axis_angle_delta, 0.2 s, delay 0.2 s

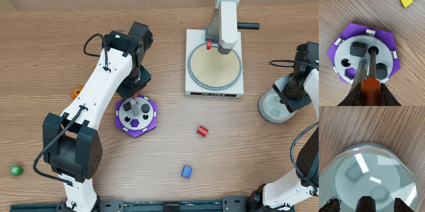R 328 -377 79, 8 -18 -98, -91 -41 1, 49. L 345 114 138, -1 2 -100, 63 -77 -2, 14. Camera 26 45 903, 33 -1 -94, -3 -100 1

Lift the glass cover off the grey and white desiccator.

right position: 0.0 0.0 0.0; rotation: 0.66 0.74 0.11 0.1; gripper: 0.6
left position: -0.2 0.0 -1.4; rotation: 0.35 0.78 -0.52 3.1; gripper: 0.0
